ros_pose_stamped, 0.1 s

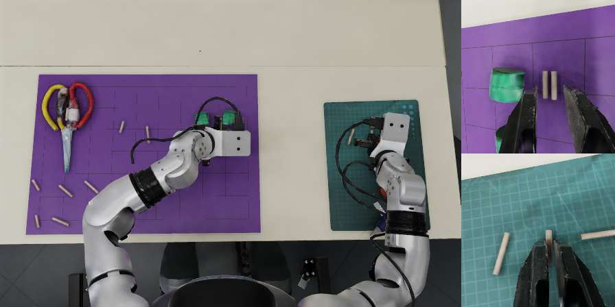R 338 -331 21, 62 -9 -78, -14 -99 0, 4. L 336 -9 30, 30 -42 -86, -94 1 -33, 20. Camera 149 1 864, 18 -2 -98, -1 -100 2
right_pose: {position: {x: 0.3376, y: -0.3313, z: 0.0211}, orientation: {x: 0.941, y: -0.068, z: 0.332, w: 0.021}}
right_gripper: {position: 0.0037}
left_pose: {position: {x: 0.3361, y: -0.0087, z: 0.0299}, orientation: {x: 0.652, y: -0.710, z: 0.263, w: 0.033}}
left_gripper: {position: 0.0198}

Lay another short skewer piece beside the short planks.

right_pose: {position: {x: 0.3388, y: -0.3111, z: 0.0389}, orientation: {x: 0.941, y: -0.008, z: 0.338, w: 0.014}}
right_gripper: {position: 0.0000}
left_pose: {position: {x: 0.3313, y: 0.0152, z: 0.0413}, orientation: {x: 0.661, y: -0.701, z: 0.264, w: 0.050}}
left_gripper: {position: 0.0387}
